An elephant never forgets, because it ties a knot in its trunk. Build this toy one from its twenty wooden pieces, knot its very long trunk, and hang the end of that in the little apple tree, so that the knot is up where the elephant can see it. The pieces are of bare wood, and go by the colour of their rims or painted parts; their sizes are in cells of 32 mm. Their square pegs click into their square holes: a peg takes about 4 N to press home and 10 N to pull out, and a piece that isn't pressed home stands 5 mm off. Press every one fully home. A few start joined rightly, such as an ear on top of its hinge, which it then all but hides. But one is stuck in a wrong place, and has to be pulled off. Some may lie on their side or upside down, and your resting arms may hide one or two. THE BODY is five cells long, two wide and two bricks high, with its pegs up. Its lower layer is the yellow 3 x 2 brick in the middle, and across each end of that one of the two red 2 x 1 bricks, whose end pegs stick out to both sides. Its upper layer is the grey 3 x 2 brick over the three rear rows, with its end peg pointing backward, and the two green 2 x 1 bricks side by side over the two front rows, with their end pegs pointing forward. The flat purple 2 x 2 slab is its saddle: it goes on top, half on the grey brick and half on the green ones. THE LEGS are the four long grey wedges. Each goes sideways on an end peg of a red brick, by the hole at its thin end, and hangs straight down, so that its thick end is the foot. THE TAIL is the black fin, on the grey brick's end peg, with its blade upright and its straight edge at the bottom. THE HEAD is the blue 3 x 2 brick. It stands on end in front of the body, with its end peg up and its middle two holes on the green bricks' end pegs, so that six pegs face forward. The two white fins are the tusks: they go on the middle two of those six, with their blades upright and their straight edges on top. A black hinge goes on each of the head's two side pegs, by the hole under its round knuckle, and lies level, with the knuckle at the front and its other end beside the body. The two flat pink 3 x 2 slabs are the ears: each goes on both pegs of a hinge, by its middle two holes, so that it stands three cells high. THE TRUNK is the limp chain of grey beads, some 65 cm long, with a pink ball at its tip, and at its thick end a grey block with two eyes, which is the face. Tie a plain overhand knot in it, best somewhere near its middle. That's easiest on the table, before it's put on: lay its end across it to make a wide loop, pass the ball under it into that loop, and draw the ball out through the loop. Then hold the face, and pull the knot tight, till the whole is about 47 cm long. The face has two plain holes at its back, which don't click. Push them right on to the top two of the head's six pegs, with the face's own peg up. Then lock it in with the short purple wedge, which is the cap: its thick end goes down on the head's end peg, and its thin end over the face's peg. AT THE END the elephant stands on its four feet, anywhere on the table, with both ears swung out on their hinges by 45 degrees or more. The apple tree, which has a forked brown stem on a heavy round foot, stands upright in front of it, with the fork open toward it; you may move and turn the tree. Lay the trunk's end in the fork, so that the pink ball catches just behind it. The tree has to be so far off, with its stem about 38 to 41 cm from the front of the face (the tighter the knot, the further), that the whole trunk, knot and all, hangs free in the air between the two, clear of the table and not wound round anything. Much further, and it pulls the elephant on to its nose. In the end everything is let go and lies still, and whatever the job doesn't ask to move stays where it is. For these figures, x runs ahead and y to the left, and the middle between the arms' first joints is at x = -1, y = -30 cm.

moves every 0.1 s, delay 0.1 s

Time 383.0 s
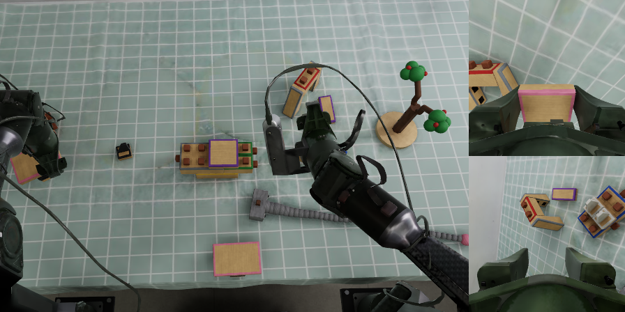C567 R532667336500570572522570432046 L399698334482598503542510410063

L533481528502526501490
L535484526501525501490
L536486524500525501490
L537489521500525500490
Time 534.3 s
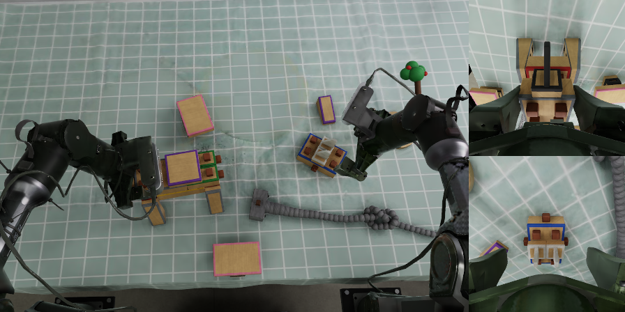C567 R556692335471594516451499413099 L453685316535594505481502598063

L502498501
L502498501
L502497501
L502497501
L502498501
L503498501
L503498501
L503497501
L503497501
L503497501
L503497501
L502497501
L502498501
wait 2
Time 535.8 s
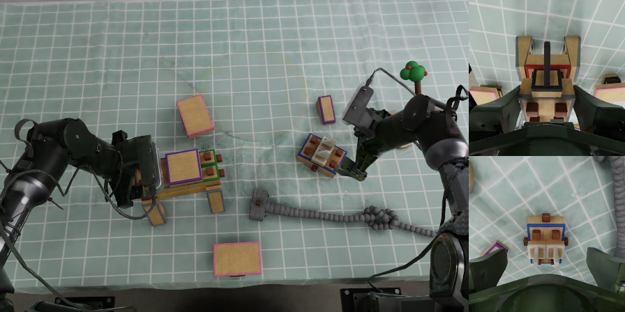C567 R556692335471594516451499413099 L454685316536593505481502598063

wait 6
L498502500500500501490
L497504500500500502490
L497505500500500503490
L496505500501500503490
L496505500501500503490
L497505500
L497507499
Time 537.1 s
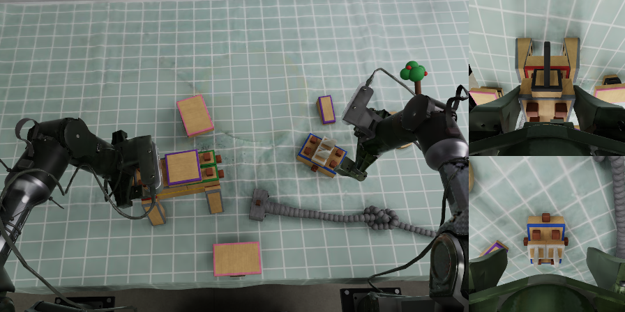C567 R556692335471594516451499413099 L453685316535594505482501598063

L498510499
L498510500
L497510500500500502490
L497509499499500503490
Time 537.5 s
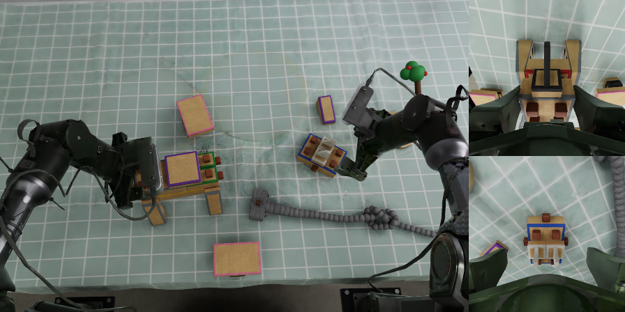C567 R556692335471594516451499413099 L453687316534594505481502598063

L497508498
L497507498
L498505498
L498505498
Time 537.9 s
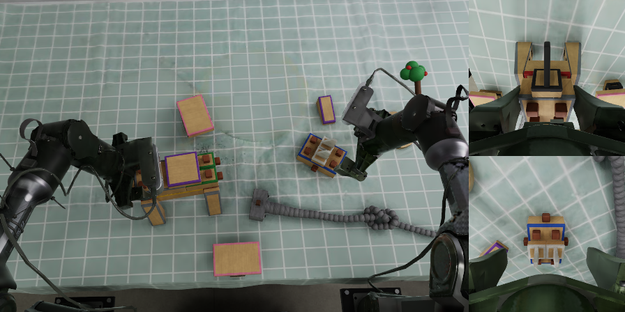C567 R556692335471594516451499413099 L453687316533594504481503598063

L498505498
L498505498
L498505498
L498505498
L498504498
L499503499
L499503499
L498502498
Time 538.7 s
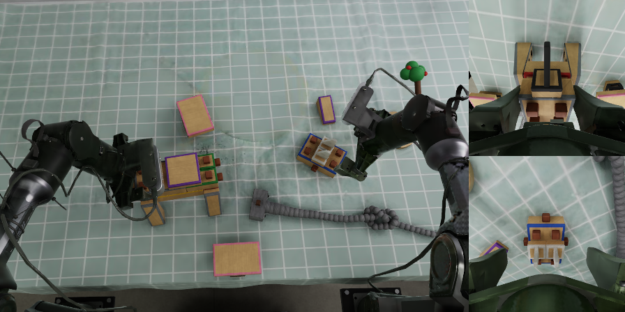C567 R556692335471594516451499413099 L453688316533594504482502598063

L498502498
L498503498
L498503498
L498502498
L498502498
L498506498
L497510497499500502490
L495515495498501503490
L493518494497501504490
L491522491495502506490
L489524488493502507490
